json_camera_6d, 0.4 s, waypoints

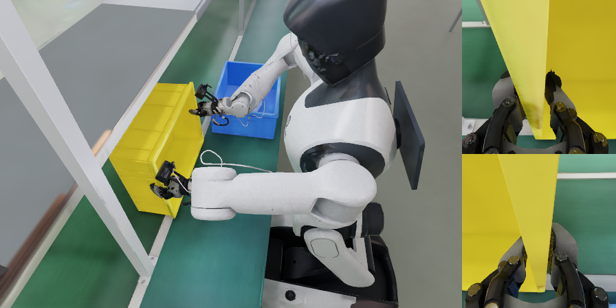R -187 -206 1320, -95 4 32, 19 -73 66, 15. L -275 119 1020, -95 3 31, 19 -73 66, 14. Camera 1042, 0 -67 -74
{"right": {"position": [-0.187, -0.206, 1.320], "rotation": [-0.260, -0.684, -0.682, 0.188, -0.728, 0.659], "gripper": 0.015}, "left": {"position": [-0.275, 0.119, 1.020], "rotation": [-0.251, -0.686, -0.683, 0.193, -0.727, 0.659], "gripper": 0.014}}

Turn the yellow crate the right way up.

{"right": {"position": [-0.186, -0.222, 1.302], "rotation": [-0.314, -0.680, -0.662, 0.188, -0.729, 0.659], "gripper": 0.000}, "left": {"position": [-0.274, 0.103, 1.003], "rotation": [-0.304, -0.683, -0.664, 0.193, -0.727, 0.659], "gripper": 0.000}}
